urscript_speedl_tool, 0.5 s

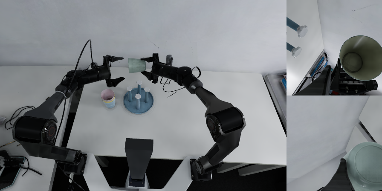R 16 624 558, -75 35 56, 3 87 -50, 60. L -94 613 529, 79 29 54, -2 -87 50, 94. Camera 900, 2 85 53, 100 -2 0

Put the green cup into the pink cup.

speedl(in_tool([0.000, 0.000, 0.000, 0.00, 0.00, 0.00]), a=5) # right
rq_move(119) # right
speedl(in_tool([0.001, -0.002, 0.046, 0.01, -0.03, 0.02]), a=5) # left
rq_move(20) # left
